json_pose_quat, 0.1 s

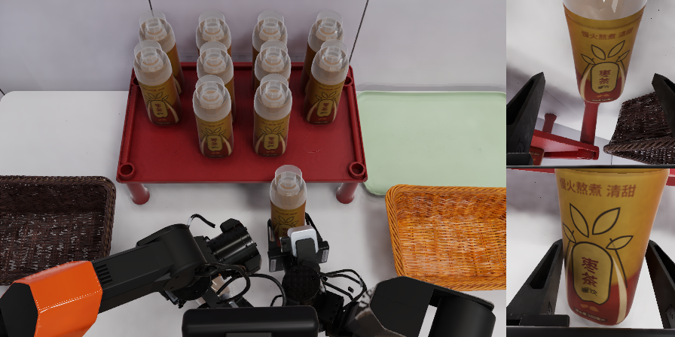R 289 -77 83, 96 16 -24, 17 -99 0, 65. L 206 97 91, 34 12 -93, -63 77 -13, 87. Camera -3 -1 862, 46 -1 -89, -1 -100 1
{"right": {"position": [0.289, -0.077, 0.083], "rotation": [0.050, -0.786, -0.067, -0.613], "gripper": 0.065}, "left": {"position": [0.206, 0.097, 0.091], "rotation": [0.181, -0.343, 0.922, -0.002], "gripper": 0.087}}

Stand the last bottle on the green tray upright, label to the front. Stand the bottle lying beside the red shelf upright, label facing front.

{"right": {"position": [0.290, -0.077, 0.078], "rotation": [0.050, -0.786, -0.067, -0.612], "gripper": 0.050}, "left": {"position": [0.209, 0.100, 0.080], "rotation": [0.184, -0.343, 0.921, -0.001], "gripper": 0.088}}
